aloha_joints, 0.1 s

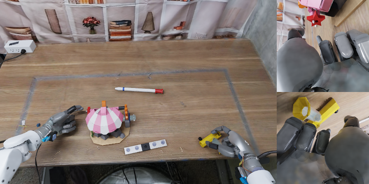R joints -119 -38 21 -128 -3 -7 -5, 338 -331 66, 38 58 -72, -73 66 15, 47, tips -52 -136 235, -51 -194 235, -14 -138 140, 5 -143 133, 21 -150 124. L joints 70 32 -6 -104 -45 42 -11, 509 210 82, 29 -96 6, 37 5 -93, 37, tips -68 145 222, -67 191 221, -32 150 130, -10 154 129, 2 168 110. Camera 34 -9 875, 57 -4 -82, -7 -100 0
[1.214, 0.563, -0.111, -1.822, -0.791, 0.729, -0.191, 0.39, -0.068, 0.145, 0.222, -0.067, 0.191, 0.221, -0.032, 0.150, 0.130, -0.010, 0.154, 0.129, 0.002, 0.168, 0.110, -2.072, -0.657, 0.374, -2.236, -0.057, -0.116, -0.096, 0.49, -0.052, -0.136, 0.235, -0.051, -0.194, 0.235, -0.014, -0.138, 0.140, 0.005, -0.143, 0.133, 0.021, -0.150, 0.124]

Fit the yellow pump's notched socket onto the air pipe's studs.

[1.214, 0.563, -0.111, -1.822, -0.791, 0.729, -0.191, 0.42, -0.068, 0.145, 0.222, -0.066, 0.190, 0.221, -0.032, 0.150, 0.130, -0.010, 0.154, 0.129, 0.002, 0.168, 0.110, -2.104, -0.618, 0.388, -2.234, -0.068, -0.123, -0.134, 0.52, -0.052, -0.136, 0.235, -0.050, -0.193, 0.235, -0.014, -0.138, 0.140, 0.005, -0.143, 0.133, 0.021, -0.150, 0.124]
